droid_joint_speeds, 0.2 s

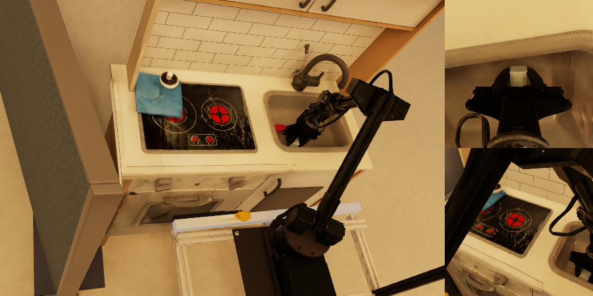R joints -27 43 13 4 33 -23, 303 -159 21, -2 0 -100, 13 99 -1, 24. Camera -213 495 916, 44 -40 -80, -17 -92 36

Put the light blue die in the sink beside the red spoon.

[-0.01, 0.03, -0.04, 0.00, 0.04, -0.04, 0.38]
